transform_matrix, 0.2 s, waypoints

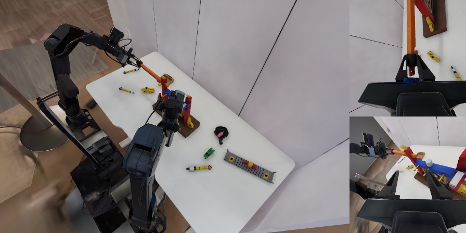R 360 -28 250, 53 81 -25, 63 -57 -52, 70. L 414 278 224, 55 -65 -52, -71 -4 -71, 25. Camera 30 -471 900, 37 43 -82, 76 -65 0
right matrix: 0.566 0.631 0.531 0.360 -0.124 -0.572 0.811 -0.028 0.815 -0.525 -0.245 0.250; gripper: 0.070
left matrix: -0.441 -0.706 0.554 0.414 -0.759 -0.035 -0.650 0.278 0.478 -0.707 -0.521 0.224; gripper: 0.025

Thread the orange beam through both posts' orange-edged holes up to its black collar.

left matrix: -0.439 -0.708 0.553 0.414 -0.760 -0.035 -0.649 0.271 0.479 -0.706 -0.523 0.223; gripper: 0.000
